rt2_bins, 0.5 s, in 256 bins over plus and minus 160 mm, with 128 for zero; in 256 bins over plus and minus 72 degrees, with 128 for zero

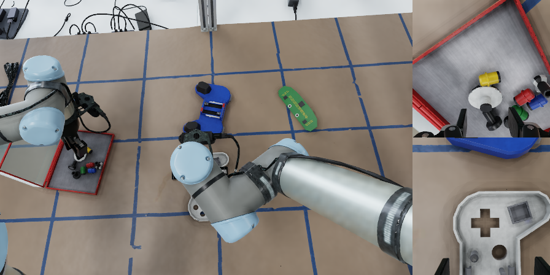R 407 36 48, 21 0 -98, 0 -100 0, 87. L 504 419 50, -23 20 -95, -68 -74 1, 48. Camera 171 -12 823, 42 4 -91, -3 -100 -6

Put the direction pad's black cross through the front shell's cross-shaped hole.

0 128 128 128 128 128 128 1 128 128 124 128 128 128 116
